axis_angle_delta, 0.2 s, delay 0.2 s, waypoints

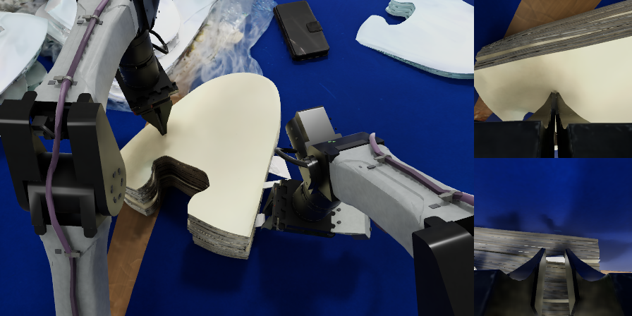R 273 -39 40, 6 21 -98, -100 9 -4, 22. L 418 151 105, 0 1 -100, 48 -88 0, 0. Camera 1 0 711, 50 3 -86, 1 -100 -2

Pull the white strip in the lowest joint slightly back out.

right position: -0.2 -0.6 -0.1; rotation: -0.88 0.47 -0.06 0.9; gripper: 0.0
